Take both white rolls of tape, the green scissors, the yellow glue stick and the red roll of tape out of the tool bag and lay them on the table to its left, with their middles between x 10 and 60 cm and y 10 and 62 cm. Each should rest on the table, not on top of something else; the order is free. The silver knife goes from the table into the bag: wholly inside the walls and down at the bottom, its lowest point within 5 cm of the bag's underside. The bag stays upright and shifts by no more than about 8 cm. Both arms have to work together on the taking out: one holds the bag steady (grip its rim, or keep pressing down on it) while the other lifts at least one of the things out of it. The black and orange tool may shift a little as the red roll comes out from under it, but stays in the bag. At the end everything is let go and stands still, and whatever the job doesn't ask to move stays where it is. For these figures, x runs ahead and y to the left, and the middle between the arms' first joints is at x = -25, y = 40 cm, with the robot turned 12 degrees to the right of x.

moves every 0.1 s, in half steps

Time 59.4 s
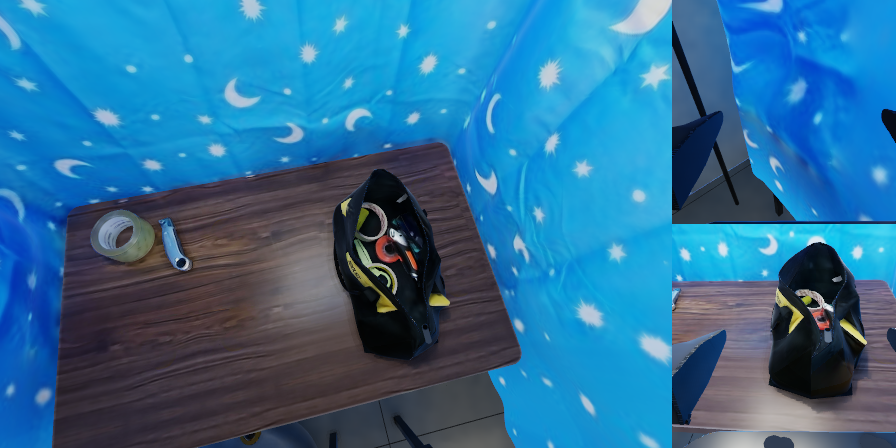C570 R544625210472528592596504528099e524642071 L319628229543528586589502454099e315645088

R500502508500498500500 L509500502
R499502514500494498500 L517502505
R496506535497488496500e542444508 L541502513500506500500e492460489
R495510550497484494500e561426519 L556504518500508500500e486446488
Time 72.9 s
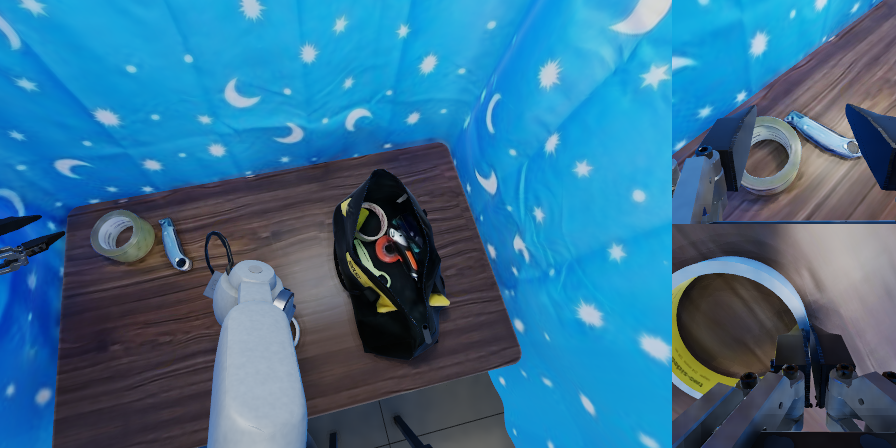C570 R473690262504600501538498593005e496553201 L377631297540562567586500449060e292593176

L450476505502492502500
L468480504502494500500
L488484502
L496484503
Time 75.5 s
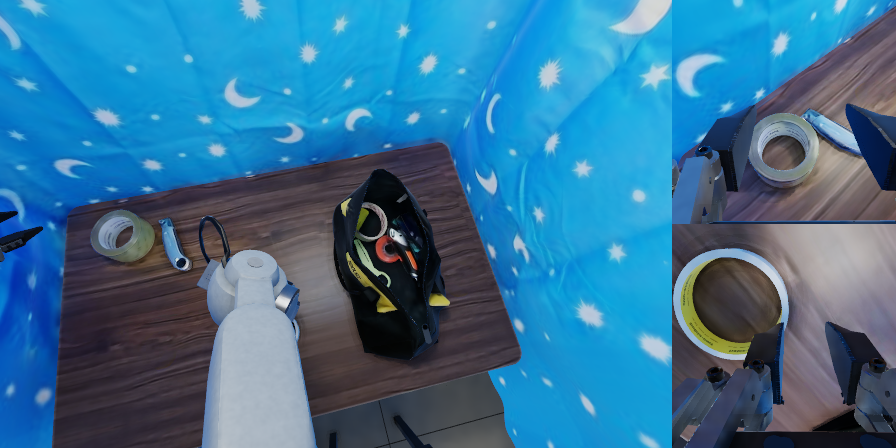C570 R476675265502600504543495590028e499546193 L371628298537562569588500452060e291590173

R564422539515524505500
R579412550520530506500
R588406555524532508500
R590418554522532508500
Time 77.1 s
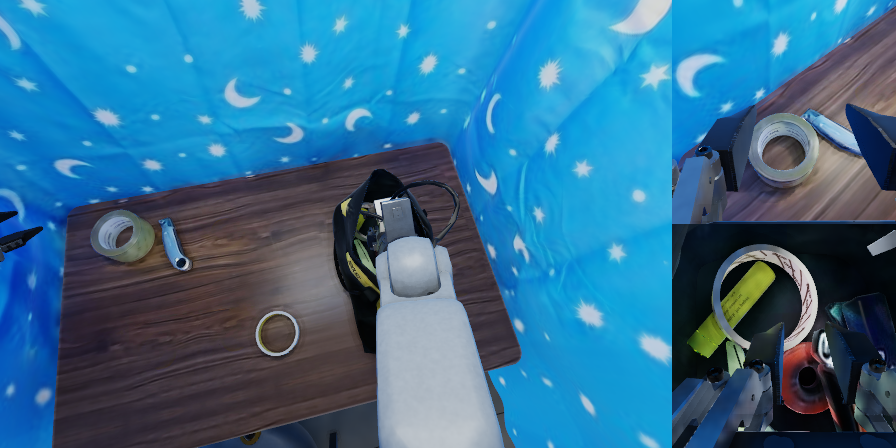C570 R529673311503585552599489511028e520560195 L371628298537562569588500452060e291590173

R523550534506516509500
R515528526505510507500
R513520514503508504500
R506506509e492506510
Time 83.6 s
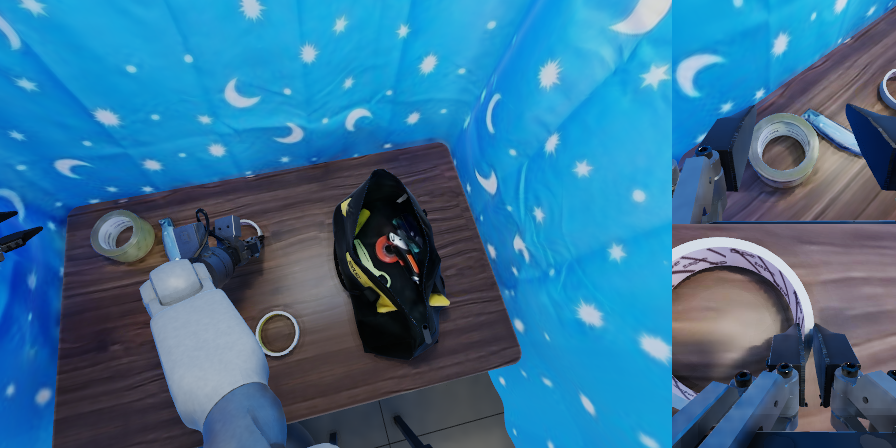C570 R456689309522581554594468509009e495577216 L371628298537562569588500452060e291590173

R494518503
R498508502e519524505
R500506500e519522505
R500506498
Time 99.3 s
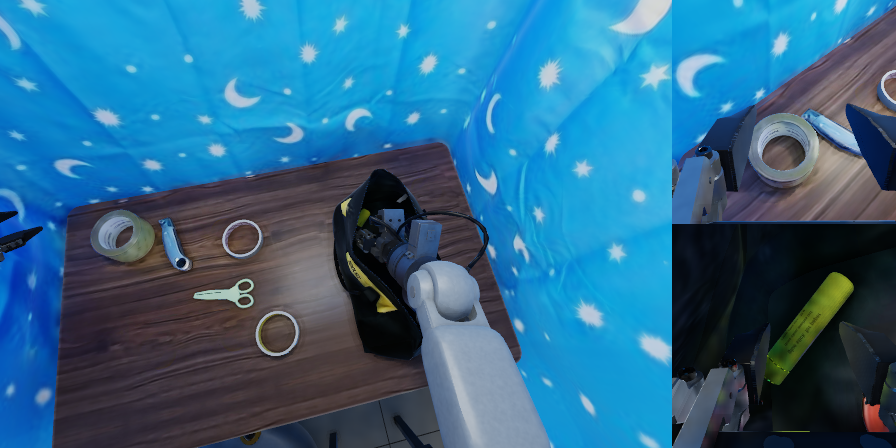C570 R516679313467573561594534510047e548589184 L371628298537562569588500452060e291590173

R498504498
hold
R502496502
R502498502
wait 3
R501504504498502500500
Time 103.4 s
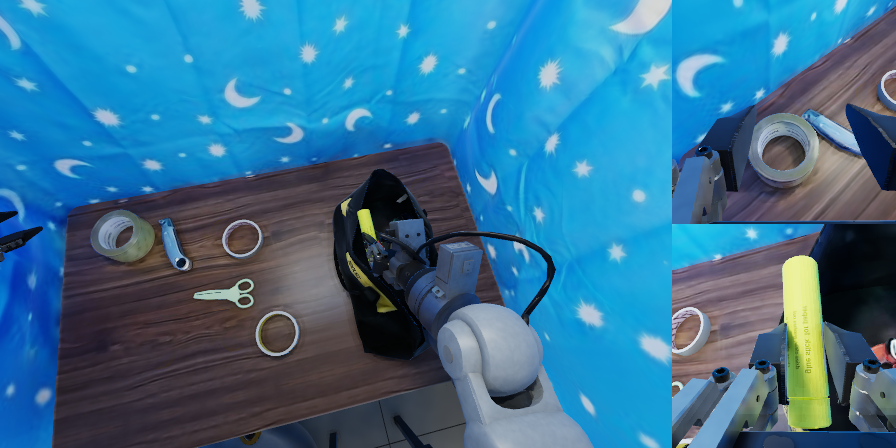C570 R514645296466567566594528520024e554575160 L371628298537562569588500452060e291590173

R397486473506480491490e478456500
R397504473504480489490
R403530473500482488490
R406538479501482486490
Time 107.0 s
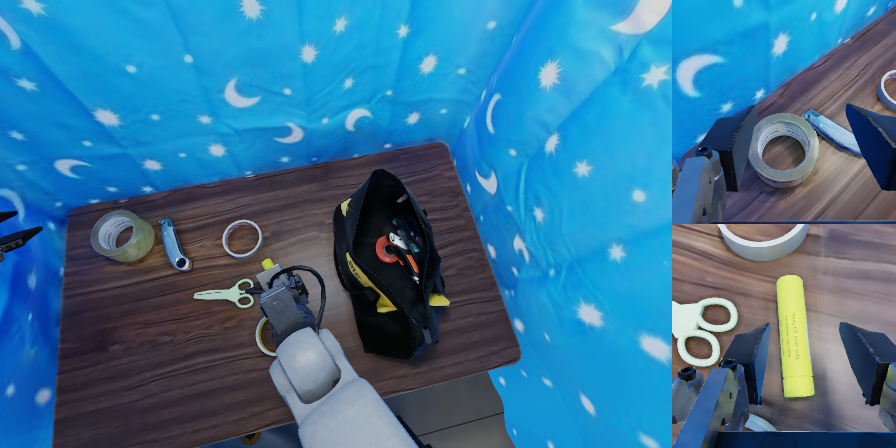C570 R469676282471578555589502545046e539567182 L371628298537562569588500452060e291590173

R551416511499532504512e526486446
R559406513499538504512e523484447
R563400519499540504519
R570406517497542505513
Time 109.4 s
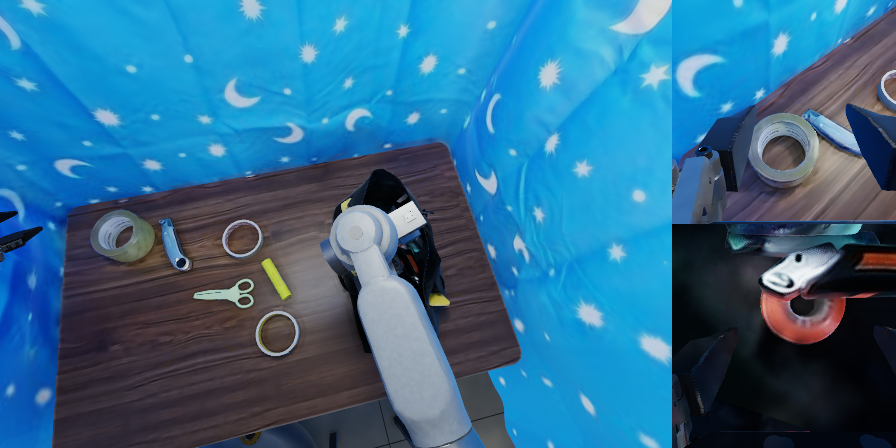C570 R530680300525595521546507412086e541606197 L371628298537562569588500452060e291590173

R502504498
R502504498
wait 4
R500506502
R500514502
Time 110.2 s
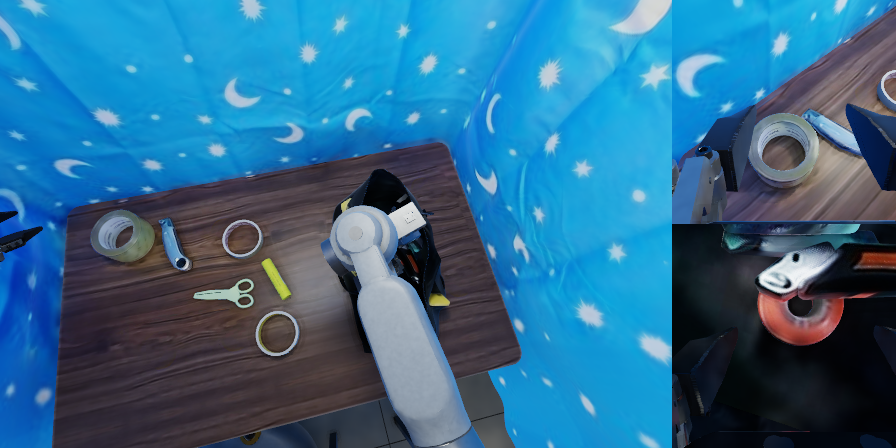C570 R531681299525595520546507412086e541607198 L371628298537562569588500452060e291590173

R501530504498502498500
R501542506497500496500e488534512
R501542506e490536510
R498536502498500498500
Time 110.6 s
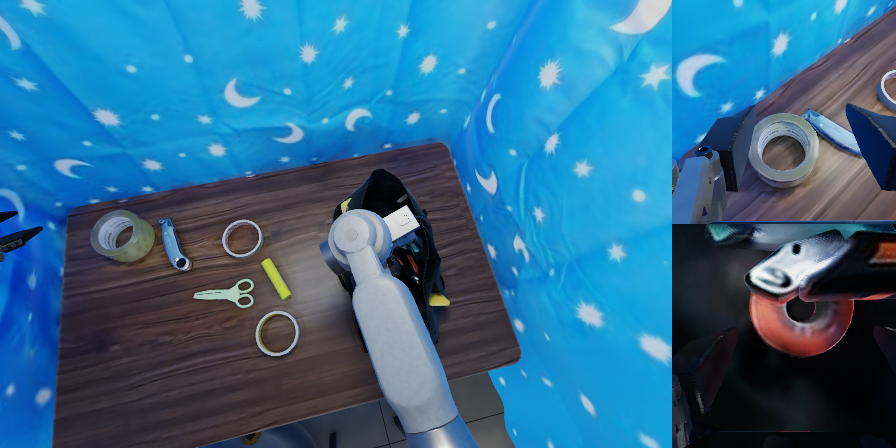C570 R531688300527594519546505411086e539612199 L371628298537562569588500452060e291590173

R499520504
R498516502
R502510502
R500506500
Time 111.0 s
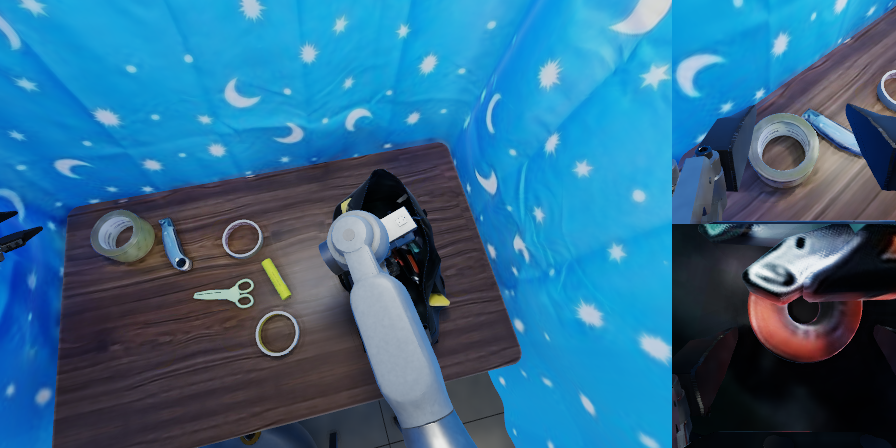C570 R531691301527594519546504411086e539613200 L371628298537562569588500452060e291590173

R498502502500500500460
R498502502500500500460
R500502500500500500460
R500502500500500500460
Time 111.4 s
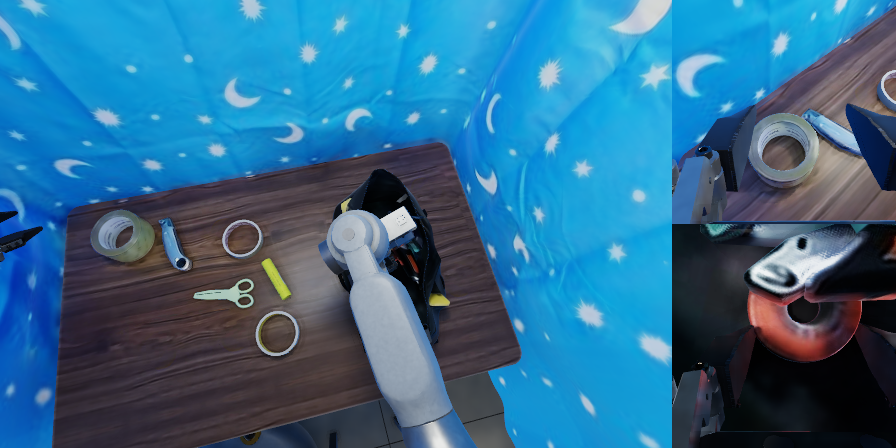C570 R531691301527594519546504411065e539613200 L371628298537562569588500452060e291590173

R500502500500500500460
R500502500500500500460
R500500500509500502490
R500498498515500505490
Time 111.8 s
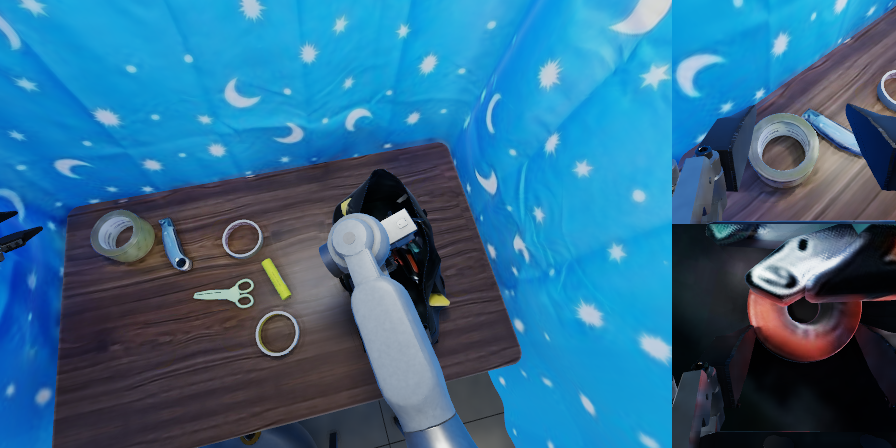C570 R531690301526594523545509411065e541613197 L371628298537562569588500452060e291590173

R499492496527498513490
R498488498536498518490
R490490510529500513490
R480492524518498509490
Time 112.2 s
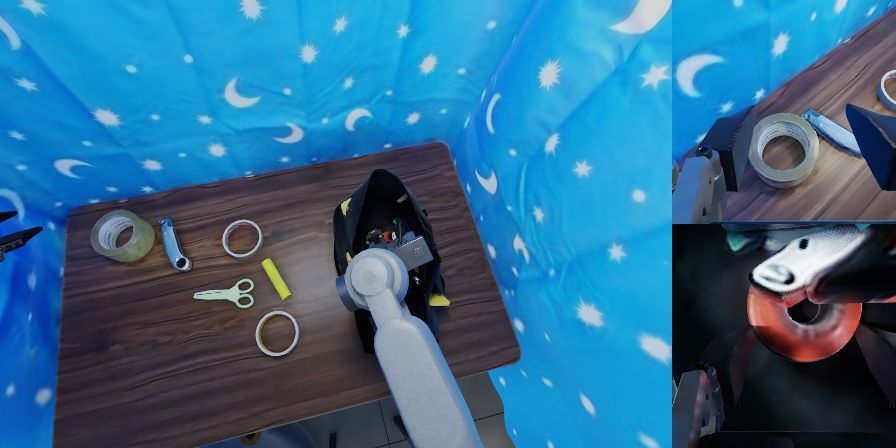C570 R530689303518589542544531416065e549615187 L371628298537562569588500452060e291590173

R476494537511498506490
R483494538507500505490
R481494540507500505490
R483492540509500504490e485518517
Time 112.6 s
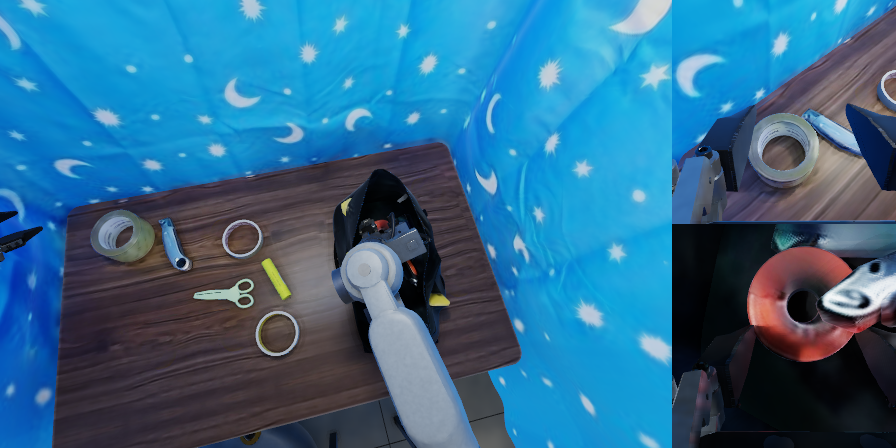C570 R526688311514587547543538418065e548617189 L371628298537562569588500452060e291590173

R485488539516500511490e500524498
R483484540524498518490
R496472521521500516490
R499464504515498515490
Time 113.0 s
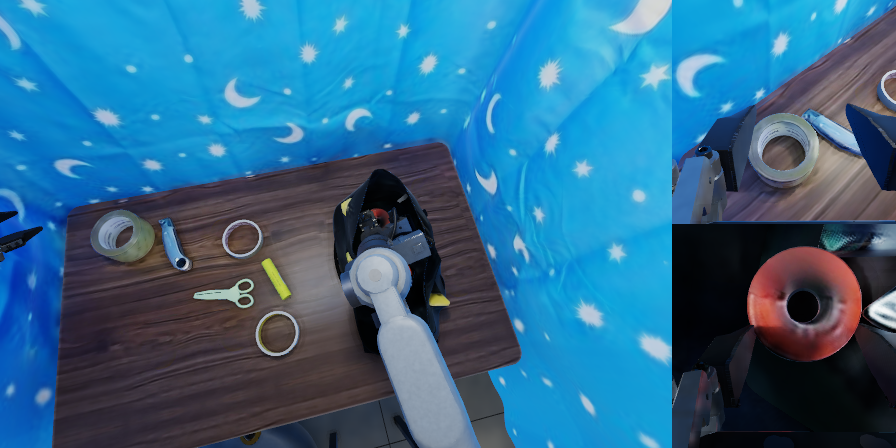C570 R524685317505581559540553425065e549620186 L371628298537562569588500452060e291590173

R499454496513496514490
R506454489510496510490
R508454480513490502490
R510452476519486494490
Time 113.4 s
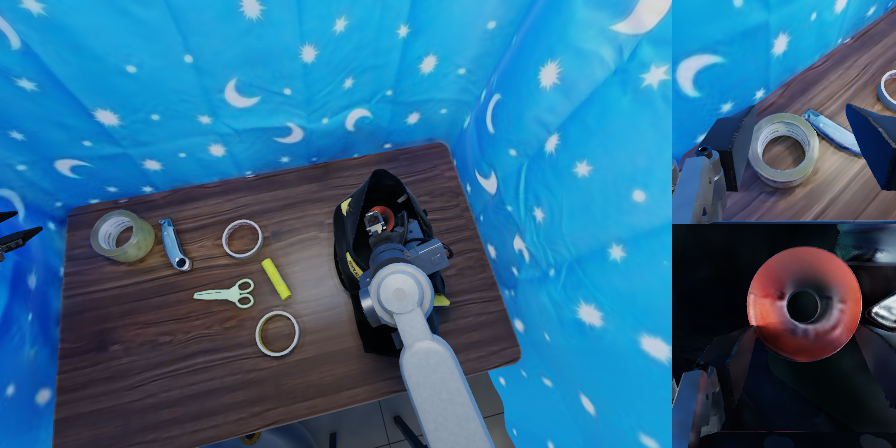C570 R525676314498575566541561432065e555619177 L371628298537562569588500452060e291590173

R512446465528478485490
R508440456532470478490
R499438451533464471490e534466402
R489438453535460469490e527464407
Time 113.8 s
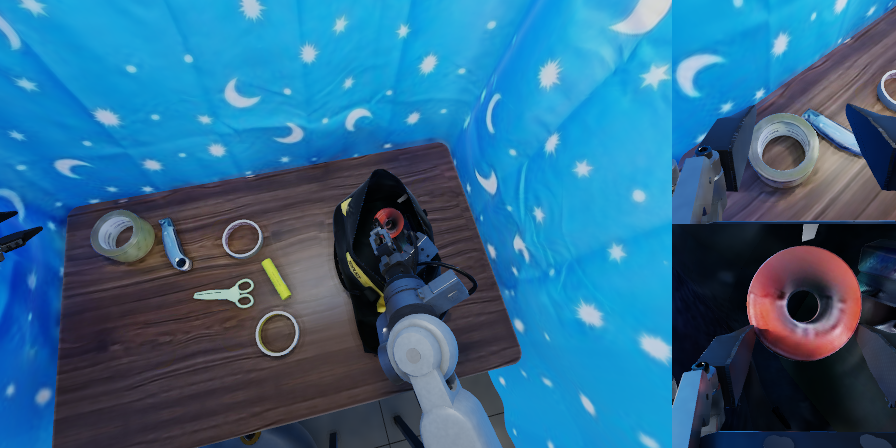C570 R527664307493557582565565460064e562615159 L371628298537562569588500452060e291590173

R480440457535456469490
R476444460531456472490
R469446465530454474490
R466448470532454474490
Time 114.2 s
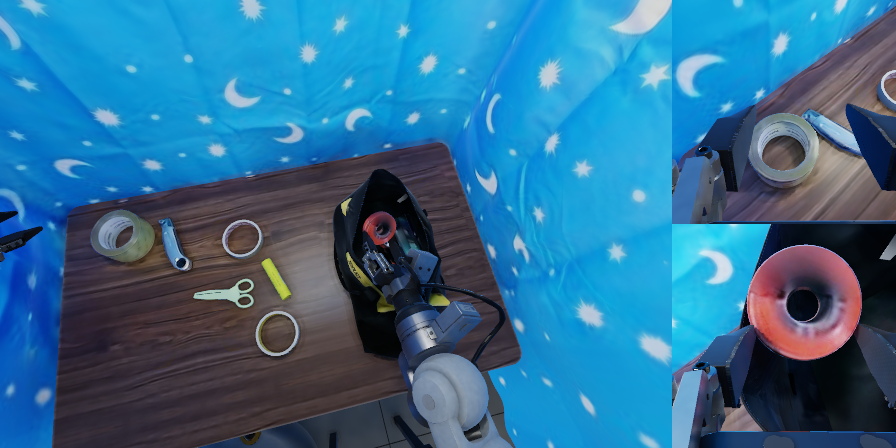C570 R520652299473539588584553502064e564613146 L371628298537562569588500452060e291590173

R462456471532456474490
R460464469530456474490
R455472468530456474490
R453474468532456476490
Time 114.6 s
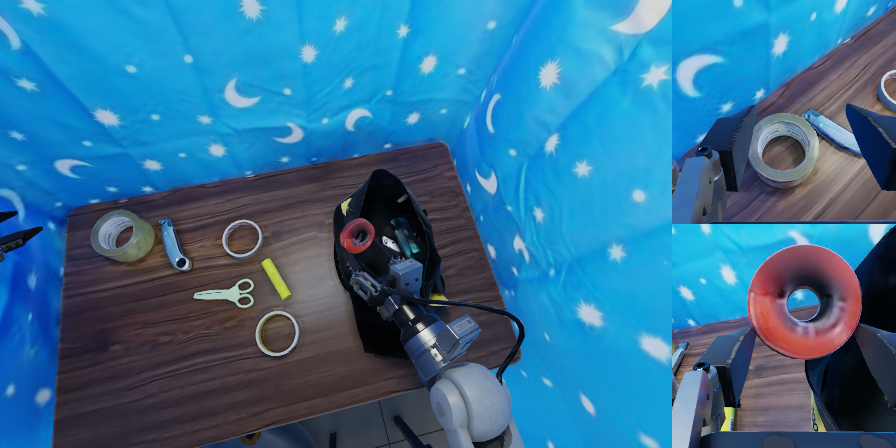C570 R509645291449527582585531543064e565612142 L371628298537562569588500452060e291590173

R447482467530456474490
R445488468525456473490e498488523
R439492467523452471490e498486535
R441494468523452469490
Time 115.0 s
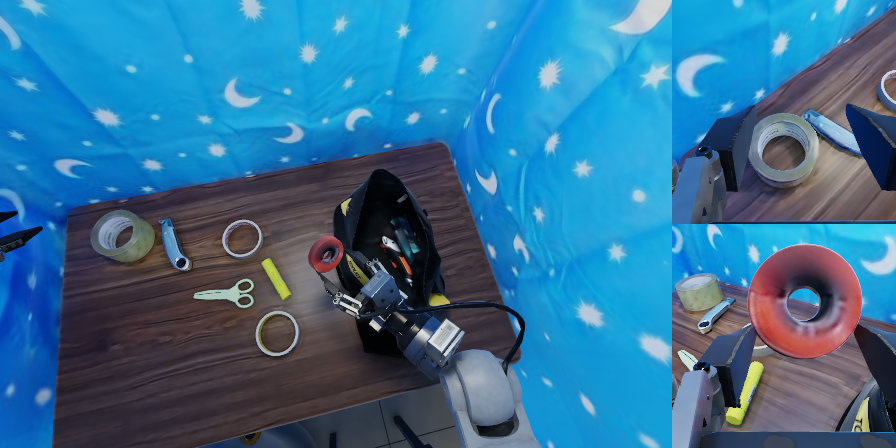C570 R496644283428526564567504574064e564611147 L371628298537562569588500452060e291590173

R441500470521452472490
R440502471519450470490
R440508473516450468490
R440508475517450470490
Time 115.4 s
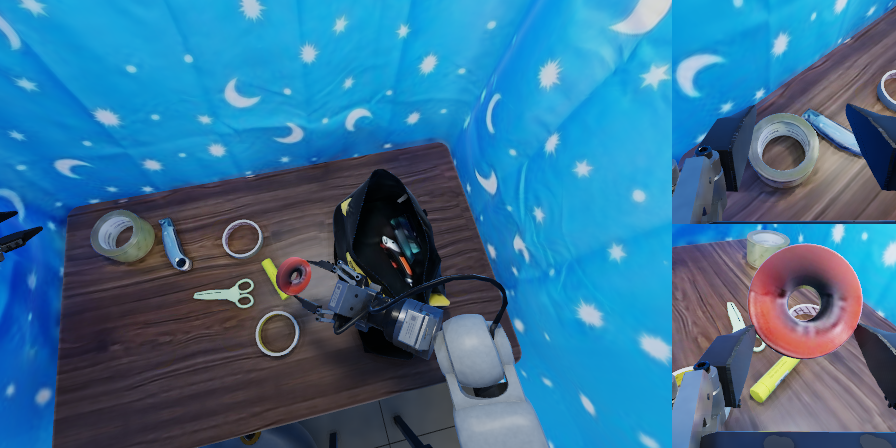C570 R483648275415538537533483593064e562609159 L371628298537562569588500452060e291590173

R440514475515450471490
R441518477514450469490
R441524477514448469490
R441528477512448469490
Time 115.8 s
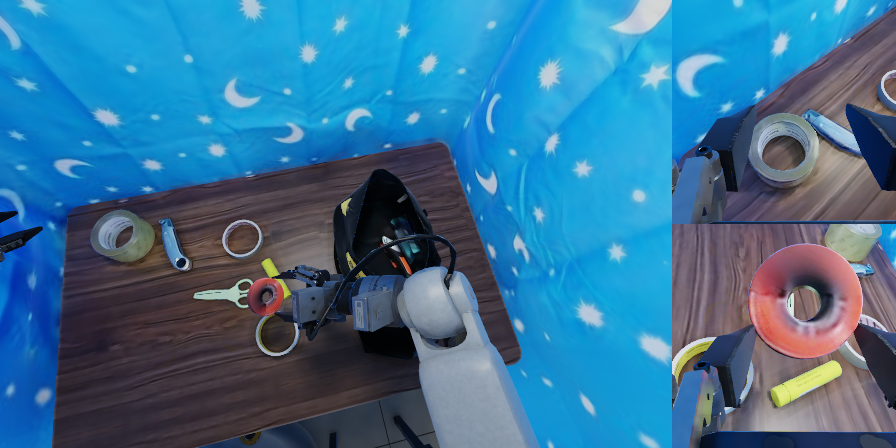C570 R470654268417555508489471595064e555606176 L371628298537562569588500452060e291590173

R441534477510450468490
R441534477512450467490
R441536477510450468490
R441538477510450466490e426448581
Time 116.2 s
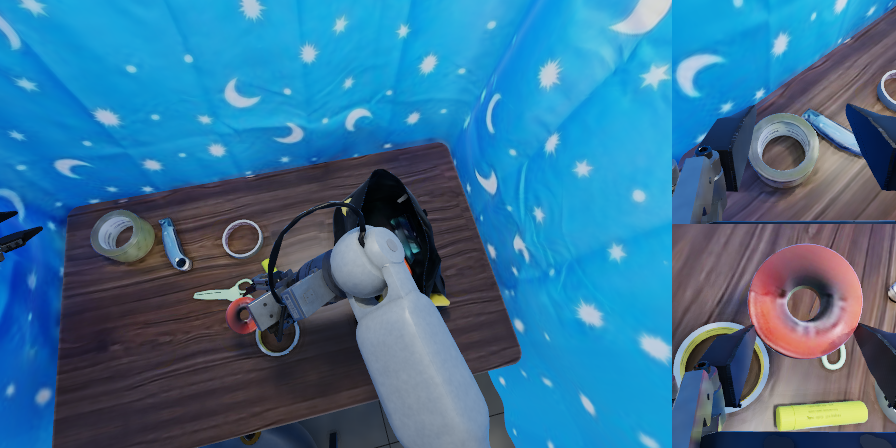C570 R459663262435574484449473581064e544601193 L371628298537562569588500452060e291590173

R439542477509450464490e413440579
R445544476507450462490
R444546474507450464490
R443546476507450464490e386450564
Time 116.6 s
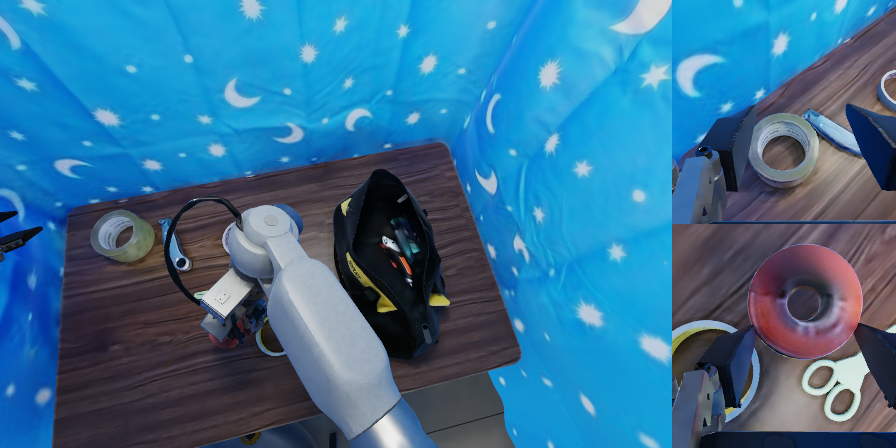C570 R447673256466589469417488555064e525592208 L371628298537562569588500452060e291590173

R447542477506454466490e382446553
R456538482506460468490
R473544489504472479490
R480548494504484489490e444490517
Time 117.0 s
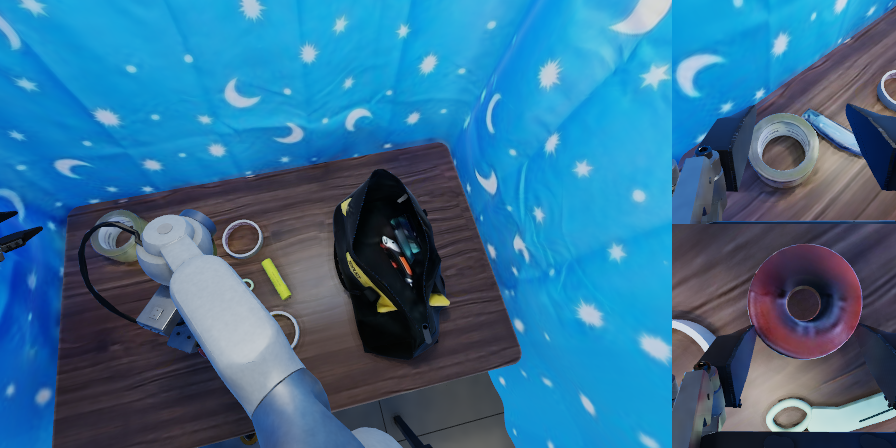C570 R439682252492594467405503531064e506587217 L371628298537562569588500452060e291590173

R494552499501494496490e467494508
R500544500
R501532504
R498524500
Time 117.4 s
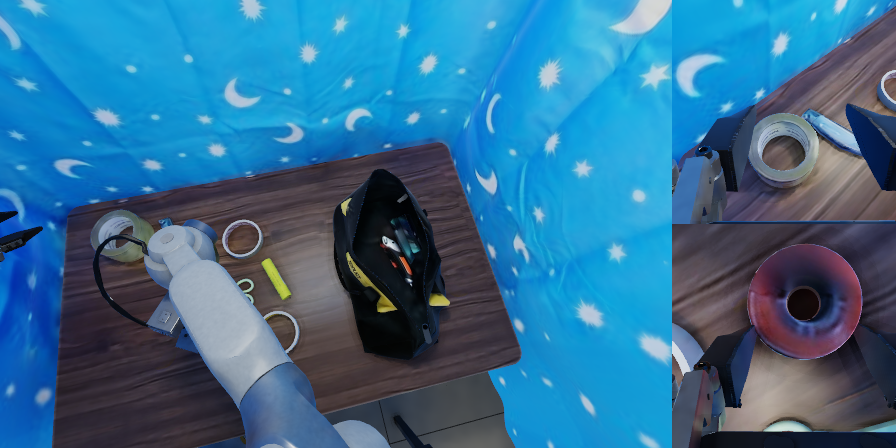C570 R439691252494594466405505530064e502587218 L371628298537562569588500452060e291590173

R496510503
R496502503
R496502501
hold
Re494492499
Re494492499
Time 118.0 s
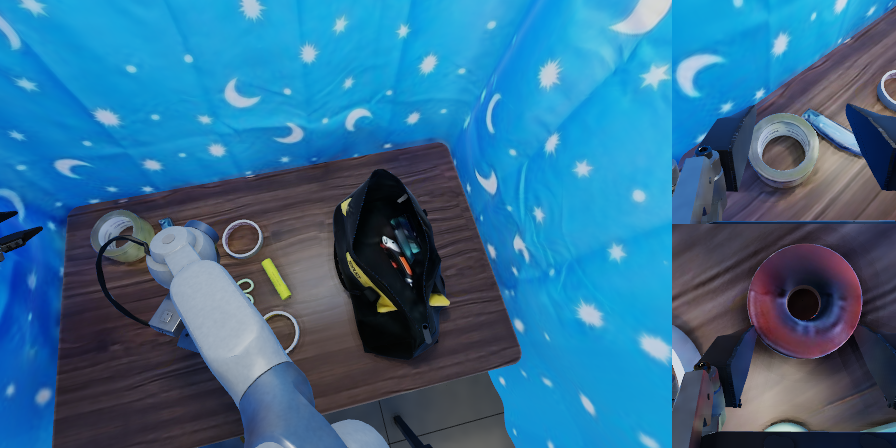C570 R439691252494594467405504530064e501587218 L371628298537562569588500452060e291590173

hold
hold
R498500500500500500524
R498502500500500500524
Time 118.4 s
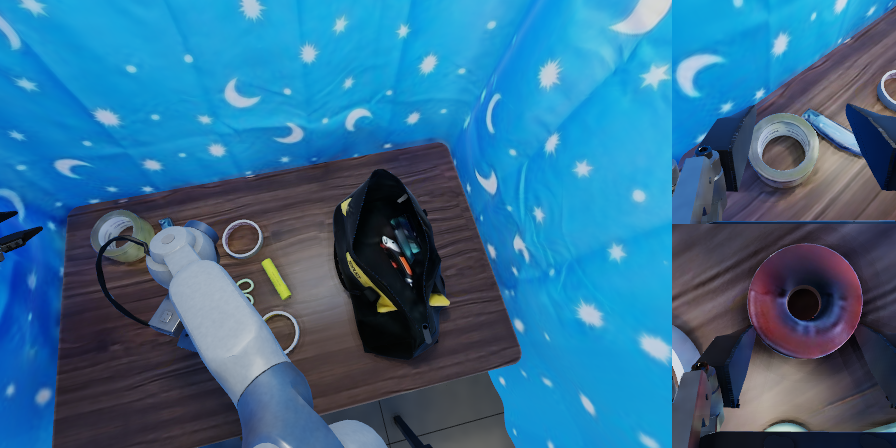C570 R439692252494594467405505530072e501587218 L371628298537562569588500452060e291590173

R498500500500500500521
R498498500500500500507
hold
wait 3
R498490502
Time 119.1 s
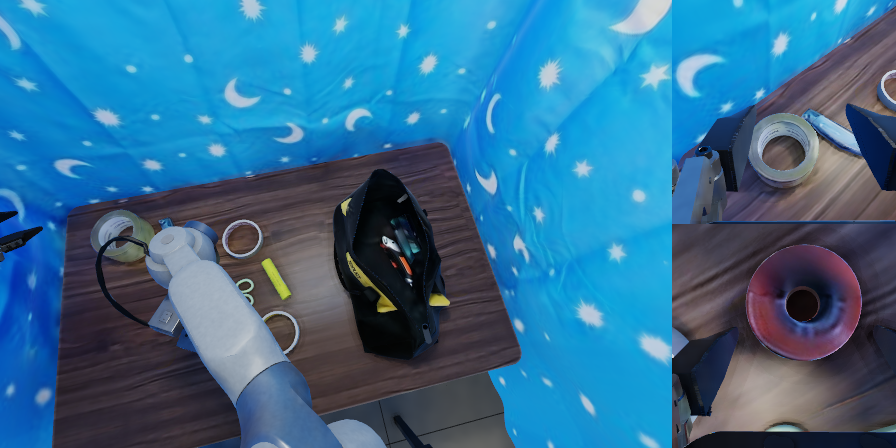C570 R439692252494594466405505530086e501587218 L371628298537562569588500452060e291590173

R499480504
R500460510502502502500
R501444514
R494452520502516502500
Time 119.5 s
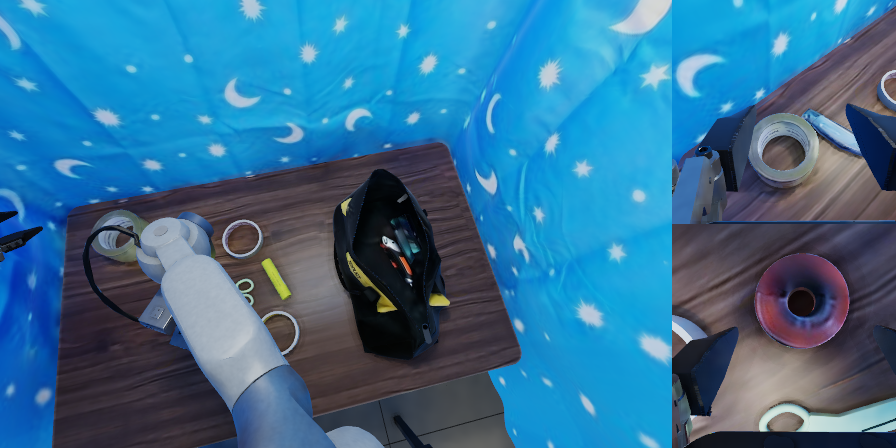C570 R439684253493594467405504532086e501583217 L371628298537562569588500452060e291590173

R484470523503530504500
R477484531503546506493e506478491
R473490538503556506493e508478488
R477496541503560504489
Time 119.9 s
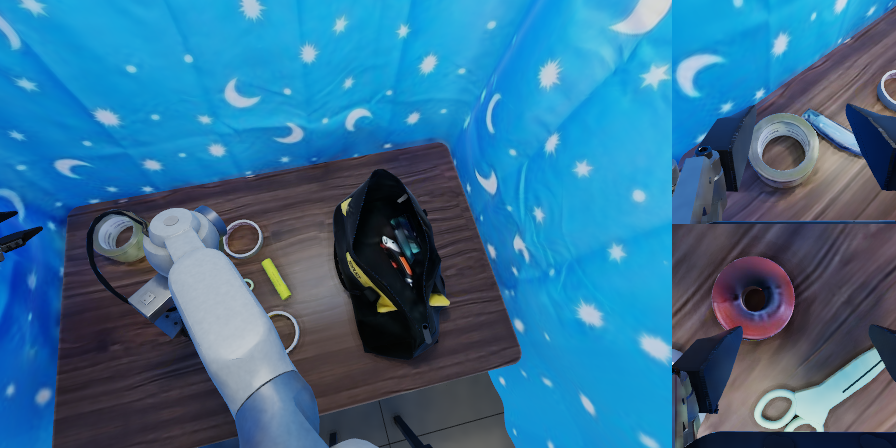C570 R432680260479594474422500563080e503580215 L371628298537562569588500452060e291590173

R475496537503560506492
R472496536503560506489
R472494534501560506492
R472496534501560504489
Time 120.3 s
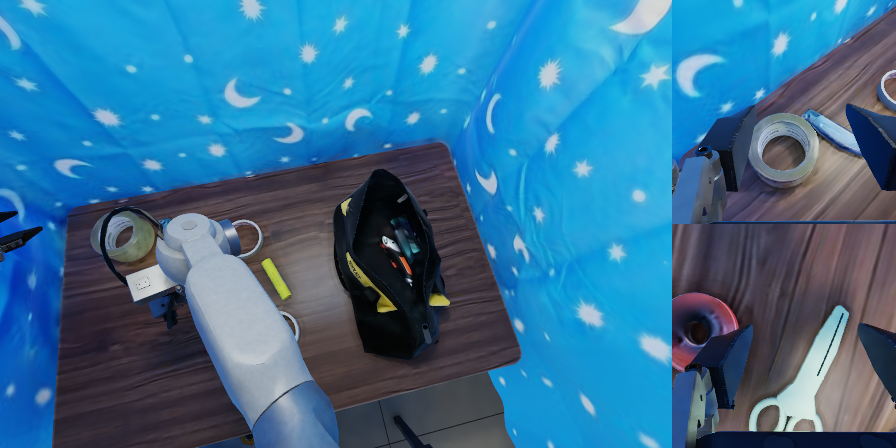C570 R426680268466593488459496591067e507579213 L371628298537562569588500452060e291590173

R470494534501558504492
R466492533501558506495e526514495
R468492535501558506500e526518497
R465494529500558508500
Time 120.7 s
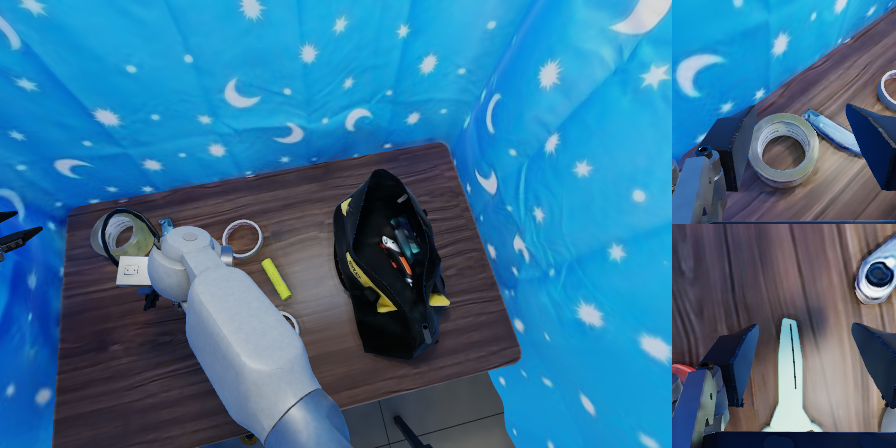C570 R419678276461592506503495600062e510580213 L371628298537562569588500452060e291590173

R463496529501558506500
R465496531501558506500e489496504
R463494529499558506500e457458500
R476496533498554502500
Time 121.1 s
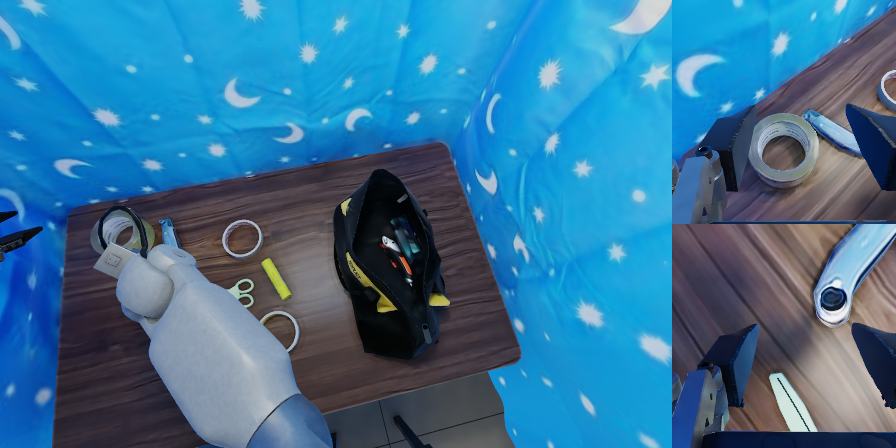C570 R411677283462590523546497588062e506578213 L371628298537562569588500452060e291590173

R482498534500552500500
R480498534500550500500e444472505
R476494533500546500500e440476505
R482494534500542500500
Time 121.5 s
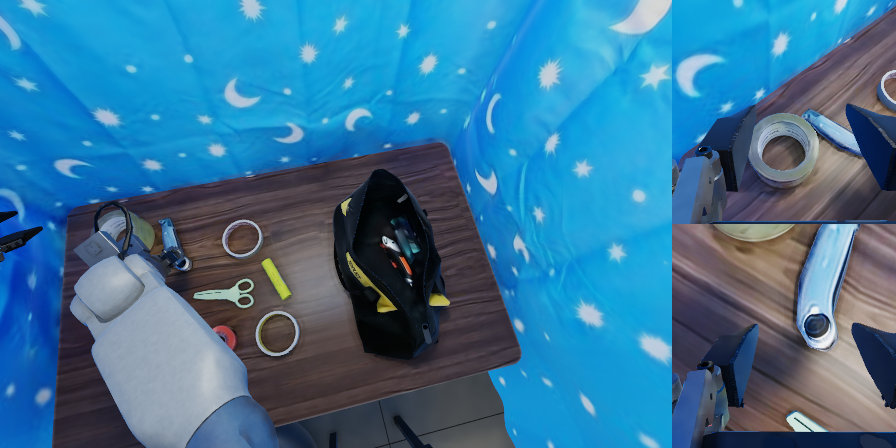C570 R406676289471590534575499566062e496574215 L371628298537562569588500452060e291590173

R484494532498540502500
R488494521498530502500
R490498512500518500500
R497500507500508500500
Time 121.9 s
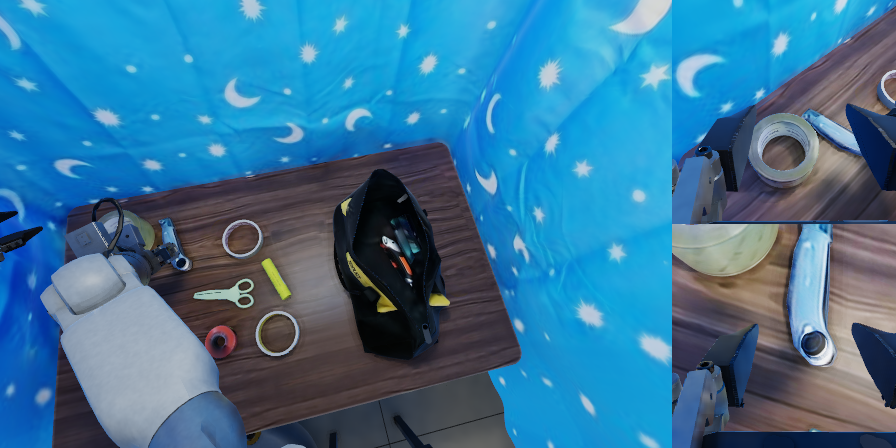C570 R403675293478590538586500550062e490573216 L371628298537562569588500452060e291590173

hold
hold
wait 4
R501506504
R500512510
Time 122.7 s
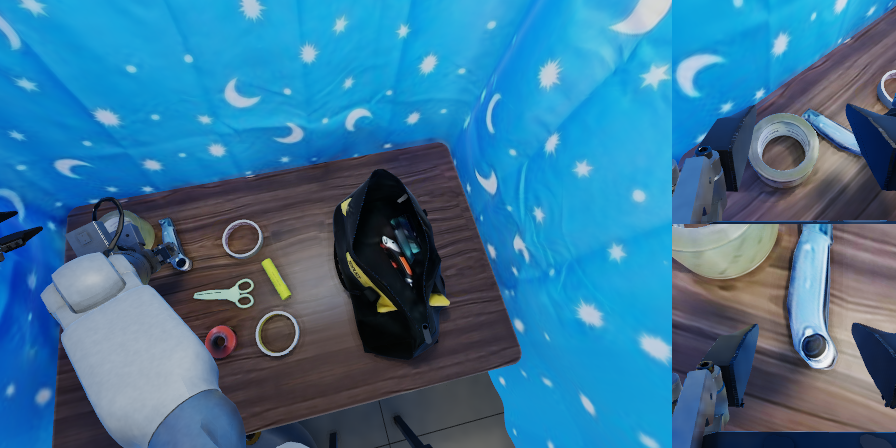C570 R403676294477590538587501550062e489575216 L371628298537562569588500452060e291590173

R502528520502496500500
R503542528504494499500
R504556524e497546519
R499558518e494548520
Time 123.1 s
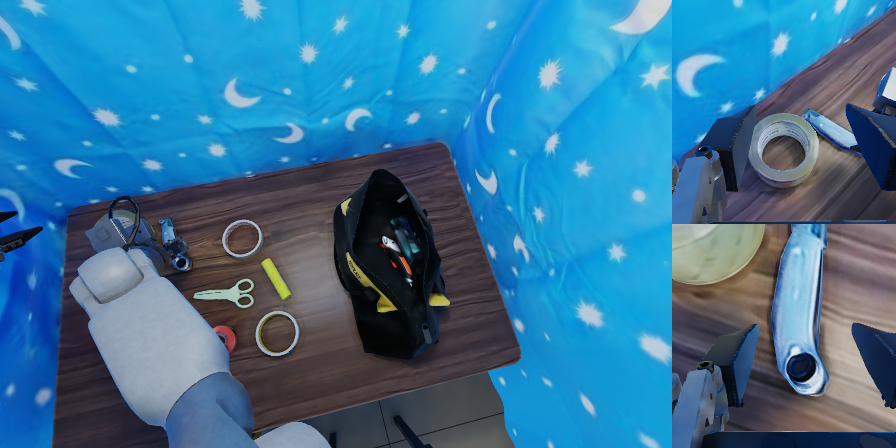C570 R404684299476589539585500552062e489581219 L371628298537562569588500452060e291590173

R492548512
R492538510
R497528507
R501520504
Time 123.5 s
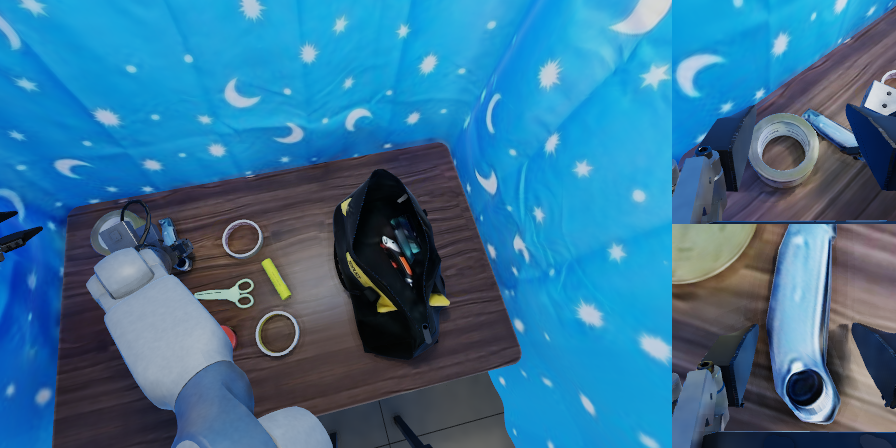C570 R403691301476589539585500552062e487586221 L371628298537562569588500452060e291590173

R498510502
R498506500
R500504500500500500460
R500504500500500500460e504508501
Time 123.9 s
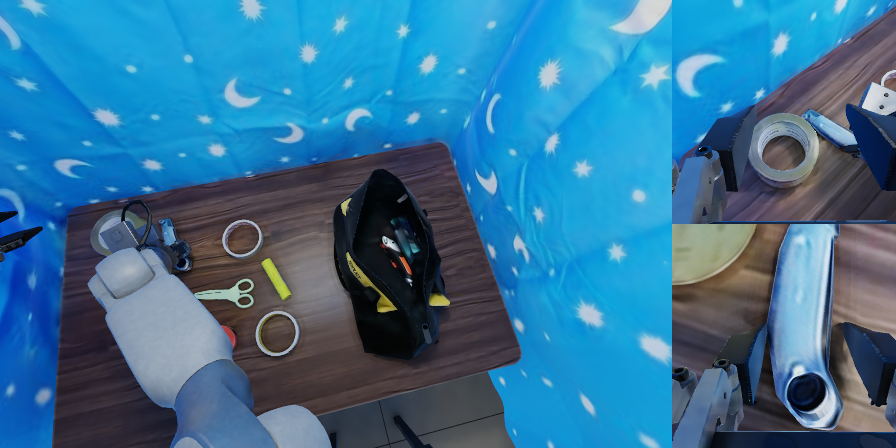C570 R402692301476589539585500552048e487587221 L371628298537562569588500452060e291590173

R502502500500500500460
R502502500500500500460
R502502500500500500460
R502502500500500500460
